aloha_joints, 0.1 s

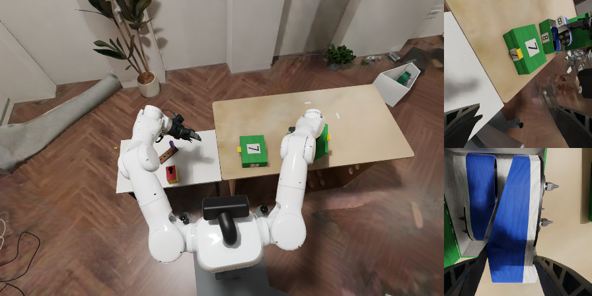R joints 21 -74 -117 -57 -3 -38 -25, 545 -459 137, 26 -5 -96, 28 96 2, 50. L joints -29 -72 80 -57 -130 44 -71, 506 119 258, -9 -71 -70, -40 -62 68, 79. Camera -127 11 1316, 48 -2 -88, -8 -100 -2
[-0.506, -1.253, 1.400, -1.002, -2.266, 0.762, -1.246, 0.99, 0.373, -1.287, -2.047, -0.987, -0.057, -0.671, -0.438, 0.63]

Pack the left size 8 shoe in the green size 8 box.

[-0.506, -1.253, 1.400, -1.002, -2.266, 0.762, -1.246, 1.00, 0.367, -1.285, -2.048, -0.982, -0.057, -0.672, -0.437, 0.10]
